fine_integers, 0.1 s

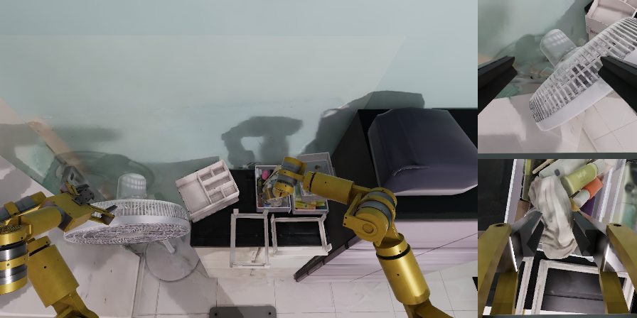R 549 -117 102, 34 -5 -94, 19 -97 12, 34. L 400 458 439, 53 -1 -84, -51 -80 -32, 91. Camera 57 56 1273, 50 -2 -87, -1 -100 1
54887,-11685,10177,29909,3208,5159,3361,40026,45843,43858,-27111,9167,-7891,9100

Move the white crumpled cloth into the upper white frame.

54040,-11123,16407,29959,3159,5206,2921,40026,45838,43864,-27111,9169,-7896,9100
